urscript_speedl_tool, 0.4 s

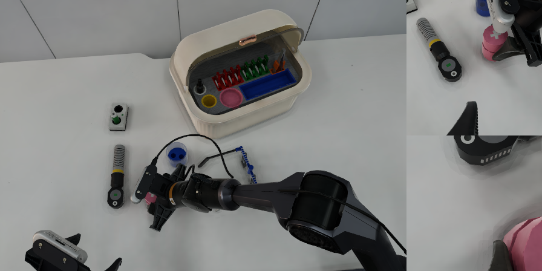R -118 863 246, -50 84 19, 35 0 94, 51. L -201 680 88, 34 69 64, 88 0 -47, 86. Camera 896, 0 90 44, 100 0 0

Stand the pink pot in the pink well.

speedl(in_tool([-0.091, 0.032, -0.093, -0.03, -0.19, 0.09]), a=5) # right
rq_move(138) # right
speedl(in_tool([0.165, 0.070, 0.131, -0.24, 0.63, 0.11]), a=5) # left
rq_move(71) # left
